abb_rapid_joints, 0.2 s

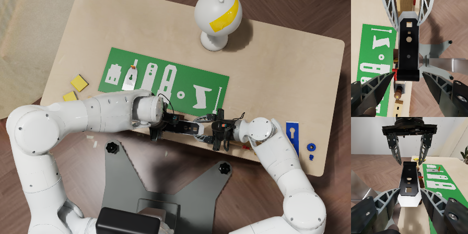R joints 8 -32 -41 -88 67 -19 53, 390 -113 165, -5 86 -51, 100 6 1, 50. L joints -34 -72 45 -102 -88 38 -25, 383 8 174, 2 -18 -98, -100 -6 -1, 65. Camera 163 -93 1413, 20 5 -98, 20 -98 -1
T_ROB_R: MoveAbsJ [7.8,-31.8,-40.9,-88.3,67.3,-19.4,52.7], vmax, fine, tool0;
T_ROB_R: g_MoveTo 49.9;
T_ROB_L: MoveAbsJ [-33.5,-72.3,44.8,-102.4,-88.2,38.0,-25.4], vmax, fine, tool0;
T_ROB_L: g_MoveTo 65.0;

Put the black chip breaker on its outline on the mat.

T_ROB_R: g_MoveTo 38.2;
T_ROB_L: g_MoveTo 39.6;
